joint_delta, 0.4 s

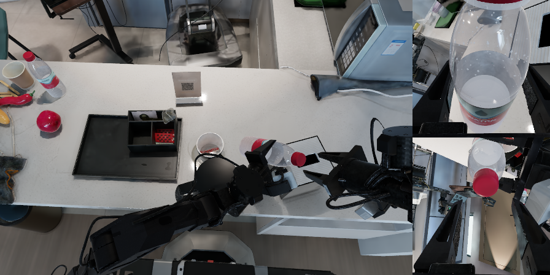R joints 16 90 -115 73 18 156, 268 -203 340, 49 47 -74, -72 69 -5, 48. L joints -63 122 -84 -28 23 41, 329 -145 245, 76 -61 -20, -56 -48 -67, 60. Camera 67 18 855, 44 2 -90, 6 -100 0

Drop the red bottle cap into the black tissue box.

R534484639360470529498 L500500500500500500459
